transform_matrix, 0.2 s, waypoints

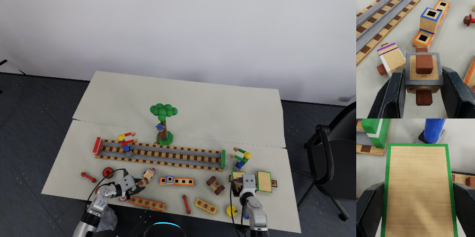R 313 -293 64, 72 9 -69, 10 -99 -2, 63. L 265 144 68, 41 -77 -50, -88 -48 2, 31. Camera 49 -21 1073, 49 3 -87, 9 -100 1
right matrix: 0.688 0.103 0.719 0.313 0.056 -0.994 0.089 -0.293 0.724 -0.021 -0.690 0.064; gripper: 0.063
left matrix: 0.247 -0.880 0.406 0.265 -0.430 -0.475 -0.768 0.144 0.868 0.015 -0.496 0.068; gripper: 0.031

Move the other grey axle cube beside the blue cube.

right matrix: 0.690 -0.037 0.722 0.313 -0.036 -0.999 -0.017 -0.319 0.722 -0.014 -0.691 0.048; gripper: 0.022
left matrix: 0.168 -0.950 0.264 0.258 -0.466 -0.313 -0.828 0.109 0.869 0.016 -0.495 0.064; gripper: 0.000
